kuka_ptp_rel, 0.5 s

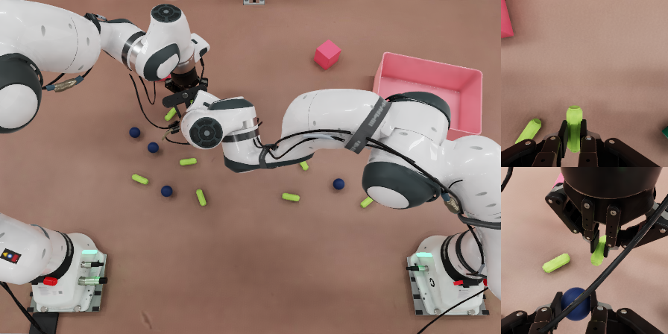R joints 61 53 2 -77 -53 153 82, 420 208 82, 55 27 -79, 42 -91 -2, 35. L joints -22 28 -11 -115 8 142 -38, 512 213 62, 0 0 -100, 1 -100 0, 17. Camera -107 9 1032, 36 1 -93, 1 -100 0

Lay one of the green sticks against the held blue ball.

R: PTP_REL {A1 0.49, A2 2.02, A3 -0.82, A4 1.29, A5 -0.47, A6 0.77, A7 0.88}
R: GRIP(0.3)
L: GRIP(0.0)
